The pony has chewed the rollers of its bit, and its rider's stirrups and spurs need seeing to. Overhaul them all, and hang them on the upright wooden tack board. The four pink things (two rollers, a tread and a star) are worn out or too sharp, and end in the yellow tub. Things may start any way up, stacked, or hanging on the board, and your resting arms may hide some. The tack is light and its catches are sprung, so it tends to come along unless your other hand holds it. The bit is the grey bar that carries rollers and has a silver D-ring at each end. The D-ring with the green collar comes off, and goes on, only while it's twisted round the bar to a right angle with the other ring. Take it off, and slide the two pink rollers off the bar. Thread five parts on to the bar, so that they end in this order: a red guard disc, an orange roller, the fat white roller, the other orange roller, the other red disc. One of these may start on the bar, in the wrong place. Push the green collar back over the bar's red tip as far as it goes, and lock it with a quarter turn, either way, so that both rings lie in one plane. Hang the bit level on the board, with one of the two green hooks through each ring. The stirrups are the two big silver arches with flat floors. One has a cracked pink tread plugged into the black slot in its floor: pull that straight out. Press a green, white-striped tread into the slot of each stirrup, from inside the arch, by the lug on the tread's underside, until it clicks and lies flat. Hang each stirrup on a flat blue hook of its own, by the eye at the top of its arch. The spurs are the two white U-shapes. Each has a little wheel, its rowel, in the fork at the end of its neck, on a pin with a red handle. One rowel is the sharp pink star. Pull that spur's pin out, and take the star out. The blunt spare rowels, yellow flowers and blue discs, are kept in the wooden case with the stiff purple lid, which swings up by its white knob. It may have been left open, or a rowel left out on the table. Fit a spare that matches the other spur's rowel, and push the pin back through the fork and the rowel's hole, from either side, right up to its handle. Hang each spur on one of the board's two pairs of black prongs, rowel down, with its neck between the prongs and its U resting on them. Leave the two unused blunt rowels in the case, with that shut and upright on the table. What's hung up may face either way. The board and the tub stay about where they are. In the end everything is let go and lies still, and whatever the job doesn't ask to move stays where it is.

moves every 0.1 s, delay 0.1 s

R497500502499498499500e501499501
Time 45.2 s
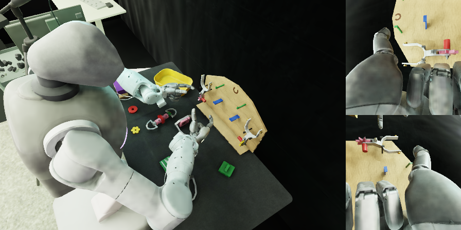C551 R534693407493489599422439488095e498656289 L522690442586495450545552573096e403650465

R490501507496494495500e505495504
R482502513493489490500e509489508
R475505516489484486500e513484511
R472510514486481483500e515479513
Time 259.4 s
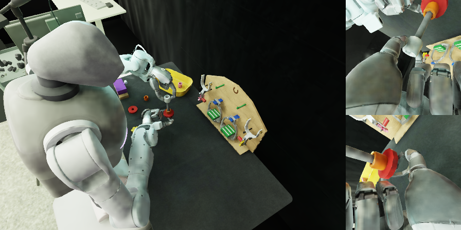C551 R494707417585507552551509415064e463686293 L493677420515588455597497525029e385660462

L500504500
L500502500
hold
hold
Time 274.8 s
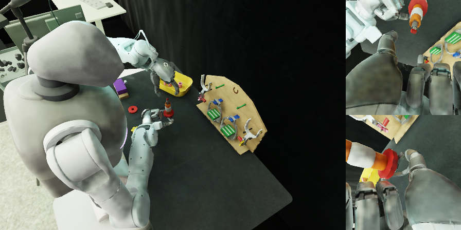C551 R494707417585507552551509415064e463686293 L494667420506599492600494507067e397633473

hold
L500504501499499501500e498502500
L497514506496497501500e490505500
L493526513492495500500e478509501
L487537521490492500500e467510501
L479545526489491500500e460509499
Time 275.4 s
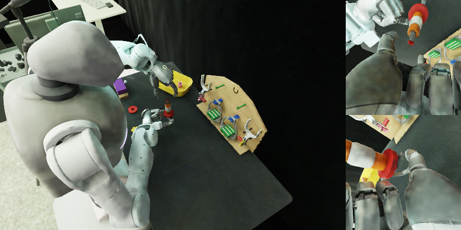C551 R494707417585507552551509415064e463686293 L491675424506598484599496513067e391635473

L471552530489490500500e455506498
L462555533491490500500e453500496
L452555534494491500500e453493494
L444551533496493501500e456486493
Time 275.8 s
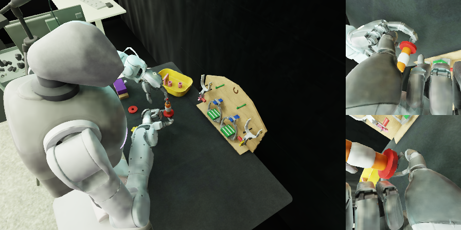C551 R494707417585507552551509415064e463686293 L477698437510595470596498528067e372636472

L440545530498495501500e462480493
L439537526501496501500e469477494
L441529520e475476494
L450521515502501501500e483478495
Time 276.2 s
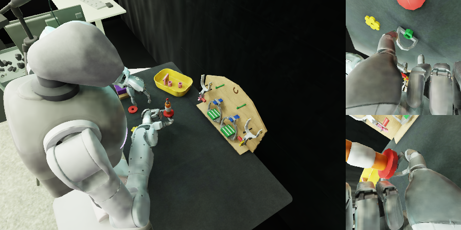C551 R494707417585507552551509415064e463686293 L451716449512594469594500535067e356629470

L462513511e489483497
L478506506e494490498
L492502502e498497499
hold
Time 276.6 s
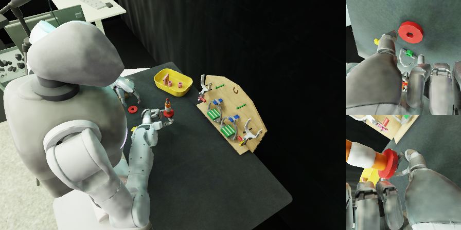C551 R494707417585507552551509415064e463686293 L438721453510595470594500534067e352622468

hold
hold
hold
L499505498
L498510496
